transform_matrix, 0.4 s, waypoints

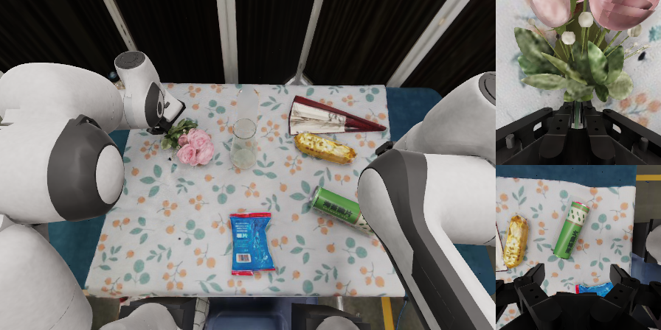R 334 -257 306, -1 -2 -100, -100 -1 1, 85. L 604 301 22, 0 0 -100, -89 46 0, 8. Camera 156 2 854, 37 2 -93, 6 -100 1
right matrix: 0.009 -1.000 -0.009 0.334 -1.000 -0.009 -0.022 -0.257 0.022 0.010 -1.000 0.306; gripper: 0.085
left matrix: -0.460 -0.888 -0.001 0.604 -0.888 0.460 -0.004 0.301 0.004 -0.001 -1.000 0.022; gripper: 0.008

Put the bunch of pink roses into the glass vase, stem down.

left matrix: -0.459 -0.888 -0.001 0.603 -0.888 0.459 -0.004 0.303 0.004 -0.001 -1.000 0.023; gripper: 0.000
